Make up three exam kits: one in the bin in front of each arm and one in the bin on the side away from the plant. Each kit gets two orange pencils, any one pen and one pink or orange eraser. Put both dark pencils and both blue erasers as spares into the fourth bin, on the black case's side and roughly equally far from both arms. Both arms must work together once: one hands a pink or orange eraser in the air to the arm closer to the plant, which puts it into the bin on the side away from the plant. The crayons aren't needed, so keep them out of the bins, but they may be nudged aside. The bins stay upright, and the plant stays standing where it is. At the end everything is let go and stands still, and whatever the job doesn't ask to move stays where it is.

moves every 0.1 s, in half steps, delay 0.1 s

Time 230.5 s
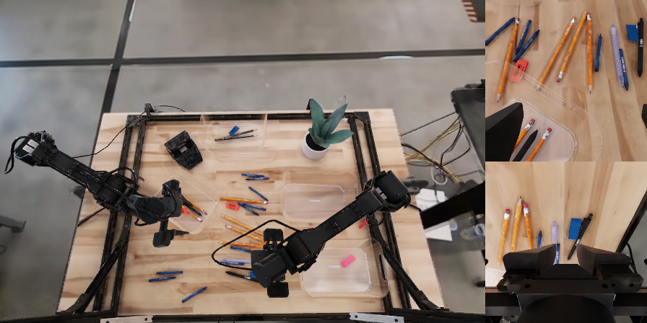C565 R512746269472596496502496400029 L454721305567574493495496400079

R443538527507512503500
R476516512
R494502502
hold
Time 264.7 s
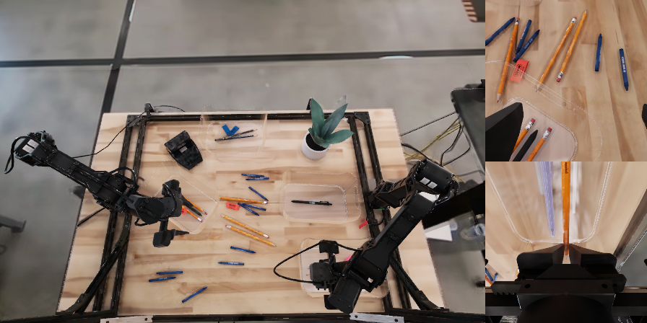C565 R554753262465594500499500400007 L454721305567574493495496400079

R502504503
hold
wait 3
R500500500500500500514
R500498500500500500514
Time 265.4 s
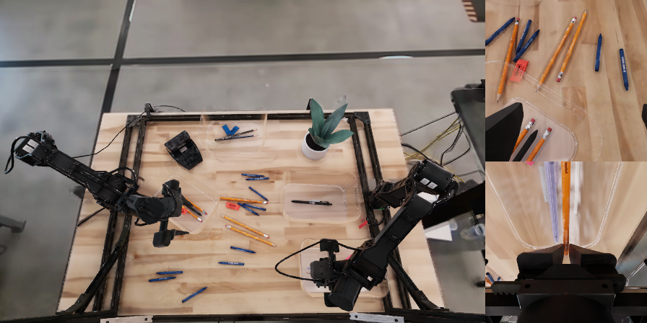C565 R554754263465594501498500400007 L454721305567574493495496400079

R500498500500500500511
hold
hold
hold
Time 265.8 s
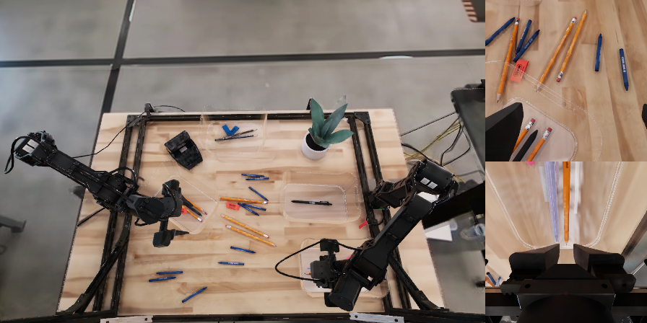C565 R554754263465594501498500400019 L454721305567574493495496400079

R483474497500498500500
R452414497500492503500
R430366505499486506500
R443380513499486506500
